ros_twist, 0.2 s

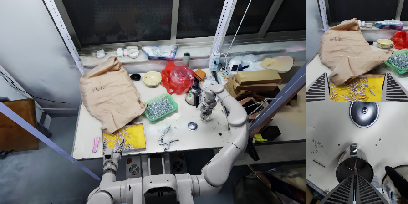R 621 -432 102, 17 -16 -97, 70 72 0, 3. L 361 269 221, 93 2 -37, 2 -100 -1, 119. Camera -136 13 1378, 56 -1 -83, -7 -100 -3

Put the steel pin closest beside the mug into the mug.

right_twist: {linear: {x: 0.000, y: 0.001, z: -0.070}, angular: {x: 0.00, y: 0.00, z: 0.00}}
right_gripper: {position: 0.000}
left_twist: {linear: {x: 0.000, y: 0.000, z: 0.000}, angular: {x: 0.00, y: 0.00, z: 0.00}}
left_gripper: {position: 0.119}
